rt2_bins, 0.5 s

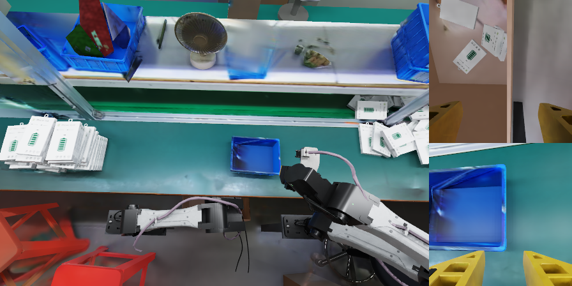R 169 -206 147, 63 7 -78, -4 -99 -11, 29. L 36 6 -312, 8 -9 -99, -100 1 -8, 59. Camera -15 51 823, 37 -1 -93, 2 -100 2

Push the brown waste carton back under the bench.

0 129 128 128 128 128 129 174 128 128 128 128 128 129 92
